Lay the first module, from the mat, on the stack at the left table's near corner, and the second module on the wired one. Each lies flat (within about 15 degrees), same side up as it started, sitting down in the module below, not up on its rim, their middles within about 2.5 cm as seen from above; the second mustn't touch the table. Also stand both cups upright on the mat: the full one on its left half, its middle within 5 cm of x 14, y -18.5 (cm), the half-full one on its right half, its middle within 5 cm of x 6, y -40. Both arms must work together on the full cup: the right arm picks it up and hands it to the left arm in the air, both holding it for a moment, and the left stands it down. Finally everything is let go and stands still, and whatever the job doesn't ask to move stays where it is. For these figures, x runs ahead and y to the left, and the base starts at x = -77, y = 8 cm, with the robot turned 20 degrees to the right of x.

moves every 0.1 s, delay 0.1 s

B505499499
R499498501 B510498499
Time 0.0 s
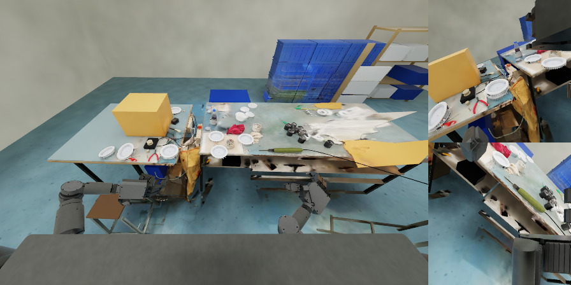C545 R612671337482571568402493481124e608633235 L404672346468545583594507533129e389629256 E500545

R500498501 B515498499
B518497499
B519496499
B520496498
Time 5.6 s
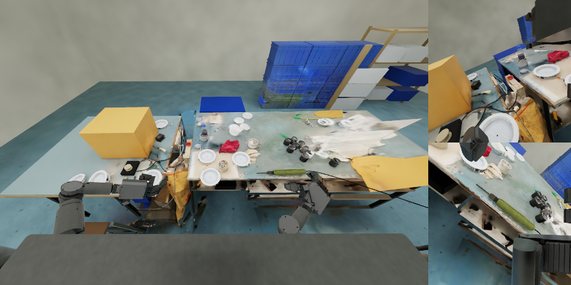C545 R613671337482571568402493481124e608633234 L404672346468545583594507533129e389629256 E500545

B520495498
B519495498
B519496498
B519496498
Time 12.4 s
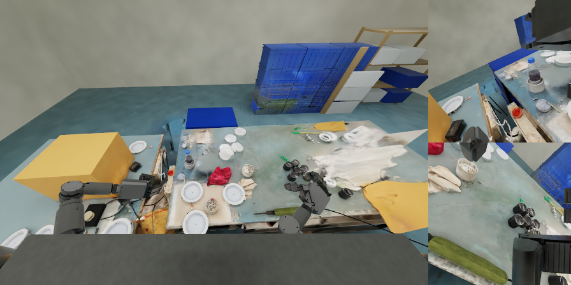C545 R613671337482571568402493481124e608633234 L404672346468545583594507533129e389629256 E500545

hold
R489498504497496497460 L511498495496501499460
R478496508493492495460 L523495490492501499460
R469493512491488493460 L534493485489502498460
R463491515489485492460 L541491482487503497460
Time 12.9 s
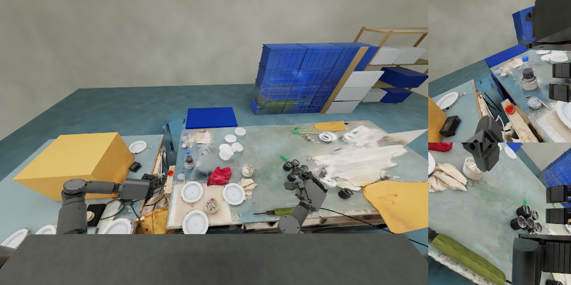C545 R606670340481577561404498474054e609633235 L411670343469553579595508532059e392629256 E500545

R460491515488485492510 L543490482487503497500
R460491515488485491500 L544490482486503498494
R460491516489484492500 L544490481486503498492
R460491516489484492500 L544490481486503497500e514497505
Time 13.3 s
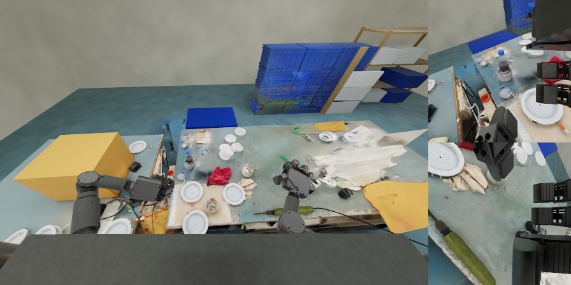C545 R589666346482590540412504452037e611633239 L430667335475570566596510526038e401629258 E500545

R459491515488485491500 L544490481486503497500e512496506
R459490515488485492500 L544489482487504497500
R459490516488485493500 L544489482486503497500
R459491516489485492500 L544490482486503497500
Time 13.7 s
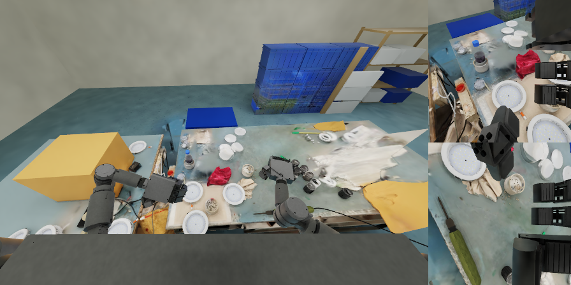C545 R572662353488598518427504432037e610632249 L449662326481584550598511519036e408627261 E500545

R458490516488484492500e484493530 L544490481486503497500
R459490516488484492500e481490533 L544490481486503497500e516493506
R458490515488485493500 L544490482486503497500e514493506
R459490516488485492500 L543490482487503497500
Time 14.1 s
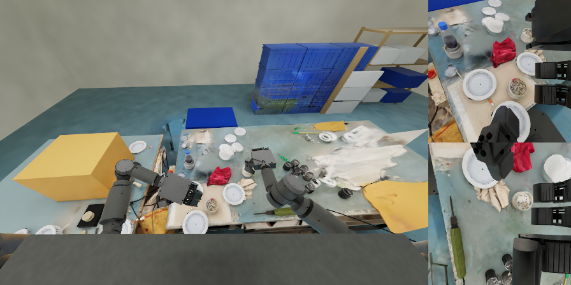C545 R556659358498600501444500417037e604629261 L466659318486594532599511513036e417624263 E500545

R465491514490488494500 L536491485489502497500
R472493510492491495500 L529494488491502498500
R485495506496495497500 L515497494495501499500
R496498502 L502499499
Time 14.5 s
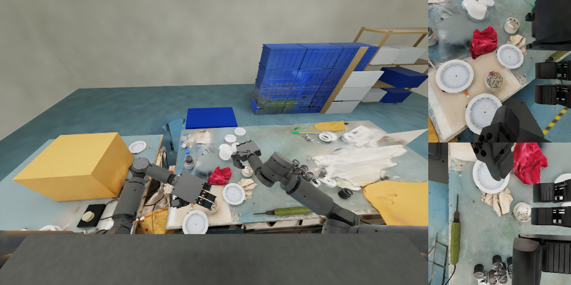C545 R541655364511598486461491408037e597620278 L482655311491598515599508508036e425621266 E500545

hold
hold
R500507500e501508499 L500507500e500507500
R500514500e501515499 L500514500e500514500
R500517500e501518499 L500518500e500517500
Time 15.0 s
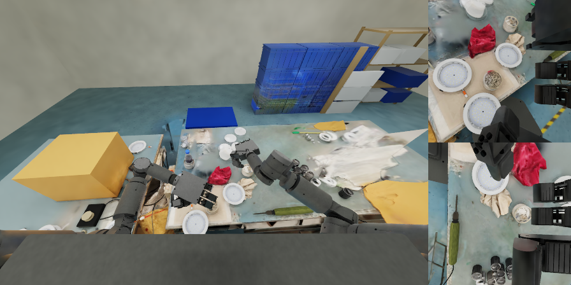C545 R540655364511598486461491408037e596619279 L483655311491599515599508507036e425620266 E500545

R500517500e501518499 L500518500e500517500
R500518500e501518499 L500517500e500517500
R500518500e501518500 L500517500e500517500
R500517500e502518500 L500517500e500517500
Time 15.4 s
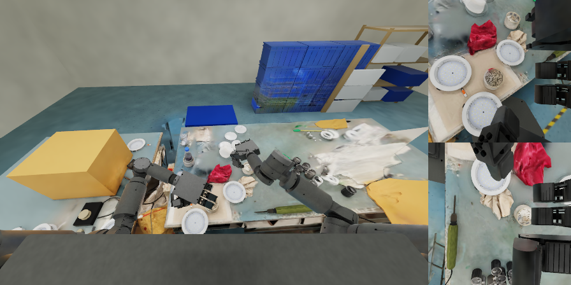C545 R540655364511598486461491408037e596619279 L483655311491599514599508508036e425620266 E500545

R500517500e501518499 L500518501e500517500
R500518500e501518499 L500518500e500517500
R500518499e502518499 L500517500e500518500
R500517500e501518500 L500517500e500518500
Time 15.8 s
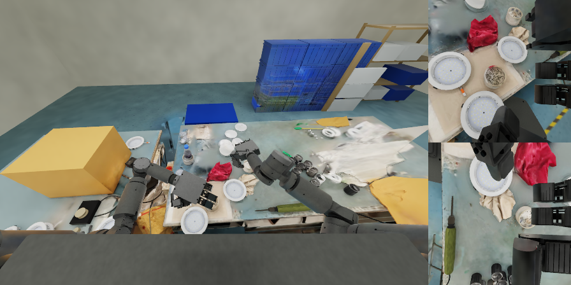C545 R540655364511598486461491408037e596619279 L483655311491599514599508508036e425620266 E500545

R500517500e501518500 L500518500e500517500
R500518500e501518499 L500518500e500517500
R500518500e501518499 L500517500e500517500
R500517500e501518500 L500517500e500517500
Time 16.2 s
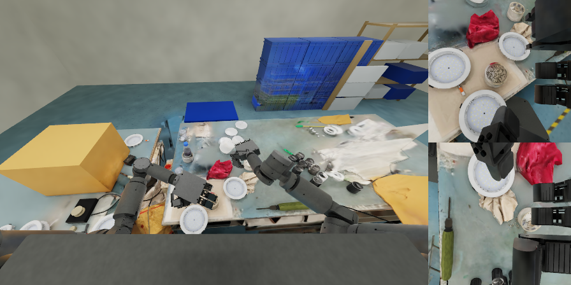C545 R540655364511598485461491408037e596619279 L483655311491599514599508508036e425620266 E500545

R500517500e501518500 L500517500e500517500
R500518500e501518499 L500518500e499517500
R500518500e501518499 L500518500e499517500
R500517500e501518500 L501517500e500517500
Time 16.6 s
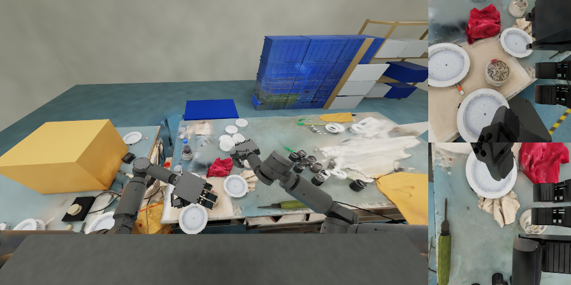C545 R540655364511598485461491408037e596619279 L482655311491599514599508508036e425620266 E500545

R500517500e501518500 L500517500e500518500
R500517500e501518500 L500518500e500517500
R500518500e501518499 L500518500e500517500
R500518500e501518499 L500517500e500517500
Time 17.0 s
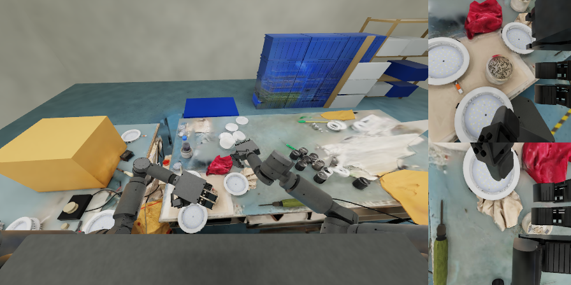C545 R540655364511598485461491408037e596619279 L482655311491599514599508508036e425620266 E500545

R500518500e501518500 L500517500e500517500
R500517500e501518500 L500518500e500517500
R500517500e501518499 L500518500e500517500
R500517500e501518499 L500517500e500517500
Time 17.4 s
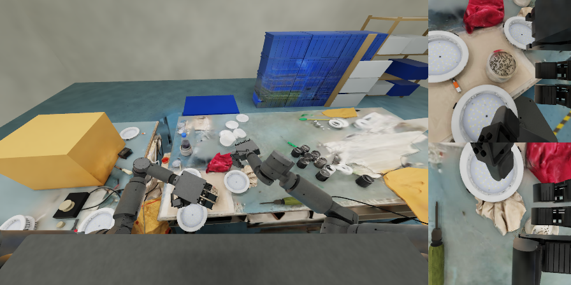C545 R540655364511598485461491408037e596619279 L482655311491599514599508508036e425620266 E500545

R500518500e502518500 L500517500e500518500
R500518500e502518500 L500518500e500518500
R500517500e501518499 L500518500e500517499
R500517500e501518499 L500517500e500517500
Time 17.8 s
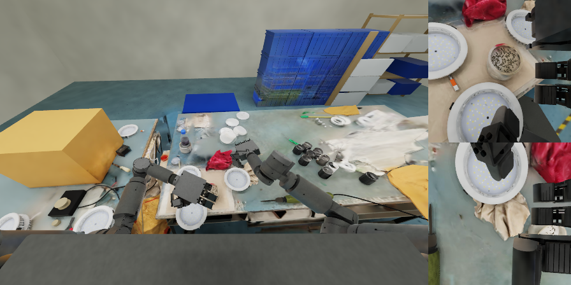C545 R540655364511598485461491408037e596619279 L482655311491599514599508508036e425620266 E500545

R500518500e501518499 L500517500e500517500
R501518500e501518499 L500518500e500517500
R500517500e501517500 L500518500e500517500
R500511500e501511500 L500511500e500512500
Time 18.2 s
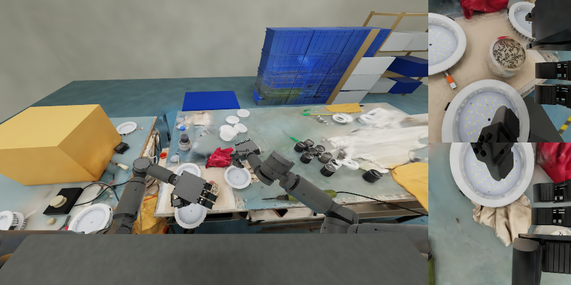C545 R540655364511598485461491408037e596619279 L482655311491599514599508508036e425620266 E500545

R500506500e501506499 L500505500e500506500
R500503500e501504500 L500503500e500504500
R500502500e501504500 L500503500e500504500
R500503500e501505501 L500503500e501505500
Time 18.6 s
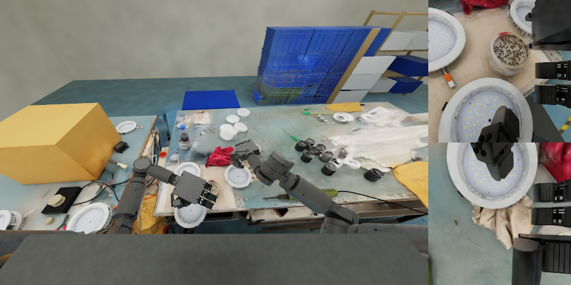C545 R540656364511598485461491408037e596619278 L482656311491599514599508508036e425620266 E500545

R500503500e501506501 L500503500e501506500
R500503500e501505500 L500503500e500504500
R500502500e501503500 L500502500e500503500
R500503500e501504500 L500503500e500504500
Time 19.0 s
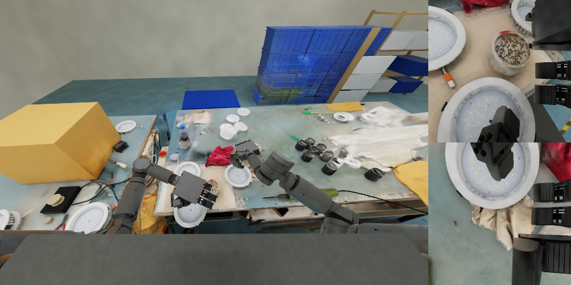C545 R540656364512598485461491408037e596619279 L482655312491599514599508508036e425620266 E500545

R500503500e501505500 L500503500e501505500
R500503500e501505501 L500503500e501506500
R500504500e501504500 L500503500e500504500
R500502500e501503500 L500502500e500503500
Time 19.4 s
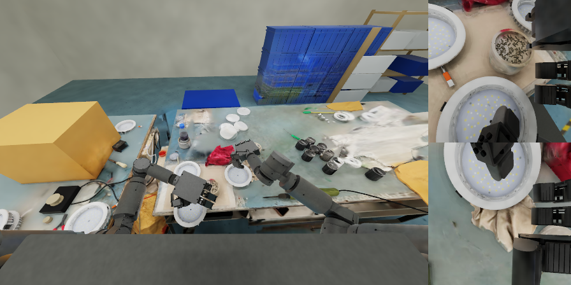C545 R540656364512598485461491408037e596619278 L482655311491599514599508508036e425620266 E500545

R500503500e501504500 L500503500e500504500
R500503500e501505500 L500503500e501505500
Re501505501 Le501505500
R500502499e501502500 Le500502500
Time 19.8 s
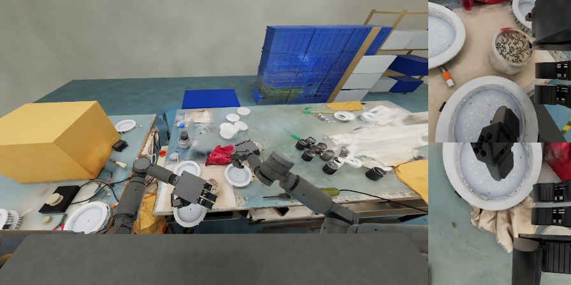C545 R540656364512598485461491408037e596619278 L482656311490599514599508508036e425620266 E500545

Re501500500 Le500500500
Re501500499 Le500500500
Re500500499 Le500500500
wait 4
R504509506 L507509500
R508518512501500501500 L514518501
